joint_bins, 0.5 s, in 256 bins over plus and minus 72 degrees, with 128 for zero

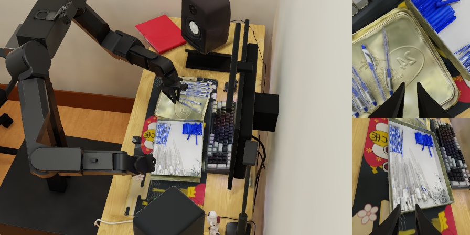R joints -37 52 43 -77 5 58 -19, 456 -279 103, 29 71 -65, 91 0 41, 21. L joints 27 -17 -34 88 27 0 -79, 476 107 59, 33 -19 -92, -53 -85 -2, 18. Camera 788 -1496 1726, -13 66 -74, 98 19 0

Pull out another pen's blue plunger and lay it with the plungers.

128 128 128 128 128 128 128 55 125 121 127 125 133 133 134 45
